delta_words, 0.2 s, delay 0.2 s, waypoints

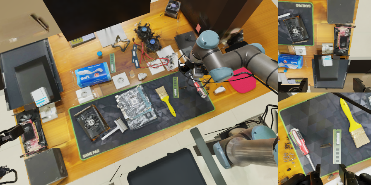R 256 930 431, -1 100 3, -100 -1 2, 40. L -433 644 86, -17 87 46, -92 2 -38, 88. Camera 1082, 0 95 33, 100 0 0

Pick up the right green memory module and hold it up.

R left 40 down 83 near 7 tipnear 1 cw 1 tipright 1 close 1
